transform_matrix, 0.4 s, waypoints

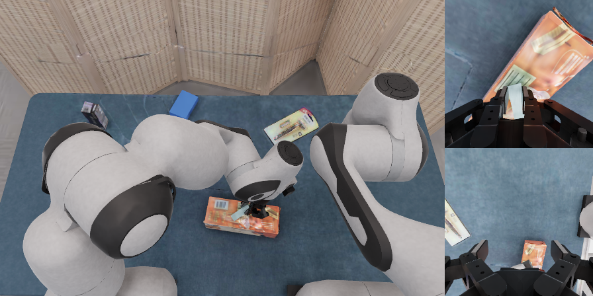R 324 -245 309, -3 -2 -100, -100 -4 3, 85. L 274 -38 76, -14 23 -96, -87 -49 1, 18. Camera -4 36 1081, 43 1 -90, 5 -100 1
right matrix: 0.045 -0.998 -0.032 0.324 -0.999 -0.044 -0.025 -0.245 0.023 0.033 -0.999 0.309; gripper: 0.085
left matrix: 0.471 -0.872 -0.135 0.274 -0.842 -0.490 0.227 -0.038 -0.264 0.007 -0.965 0.076; gripper: 0.018

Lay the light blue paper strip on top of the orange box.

left matrix: 0.472 -0.872 -0.128 0.276 -0.841 -0.489 0.230 -0.038 -0.263 -0.001 -0.965 0.075; gripper: 0.000
